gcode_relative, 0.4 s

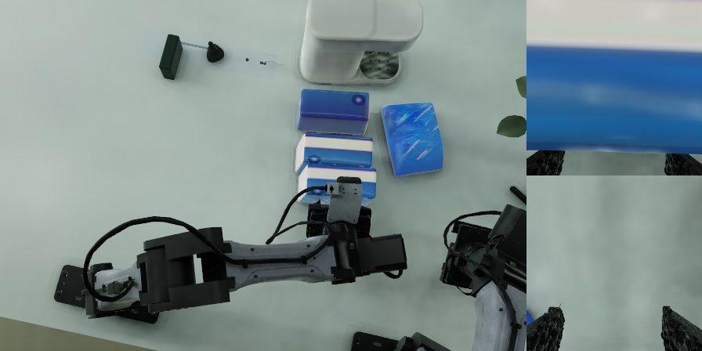R 218 -325 68, 26 4 -96, -96 3 -26, 63. L 248 -101 53, 62 7 -79, 15 -99 3, 65. Camera 57 -2 1072, 21 5 -98, 22 -98 0

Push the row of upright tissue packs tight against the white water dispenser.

T1 G91 G1 X0.0 Y0.0 Z0.0 A0.0 B0.0 C0.0 S62.4
T2 G91 G1 X35.7 Y7.4 Z-0.1 A0.2 B0.0 C0.7 S66.2
